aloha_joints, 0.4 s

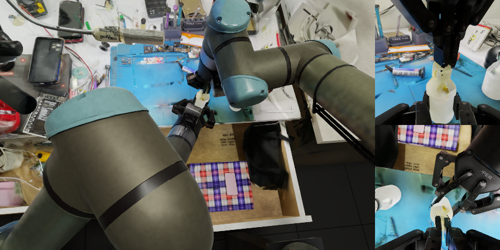R joints 99 -75 107 -125 -90 3, 527 -84 107, 3 2 -100, -11 99 1, 7. L joints 30 -44 130 -234 -63 165, 516 -77 36, 77 -43 -47, -48 -88 0, 35. Camera 193 42 776, 32 -9 -94, -9 -99 6
[0.530, -0.766, 2.269, -4.092, -1.100, 2.876, 0.40, 1.720, -1.301, 1.868, -2.185, -1.568, 0.054, 0.08]

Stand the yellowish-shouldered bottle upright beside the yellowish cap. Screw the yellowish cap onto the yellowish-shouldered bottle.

[0.530, -0.766, 2.269, -4.091, -1.099, 2.876, 0.00, 1.722, -1.295, 1.864, -2.177, -1.566, 0.955, 0.00]
